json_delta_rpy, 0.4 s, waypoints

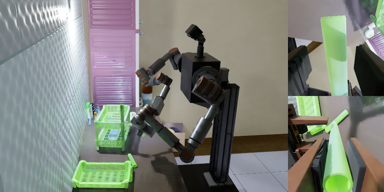R 309 191 210, 49 47 -73, -25 -73 -64, 19. L 354 250 167, -21 -75 -63, 75 -53 38, 42. Camera 528 1773 958, -10 -93 -34, -99 11 0

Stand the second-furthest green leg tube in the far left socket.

{"right": {"position": {"x": 15.5, "y": -41.9, "z": 30.0}, "rotation": {"roll": -1.5, "pitch": 9.8, "yaw": -3.6}, "grip": 0.01}, "left": {"position": {"x": 28.7, "y": 32.1, "z": -5.0}, "rotation": {"roll": 6.8, "pitch": -13.0, "yaw": -26.3}, "grip": 0.59}}
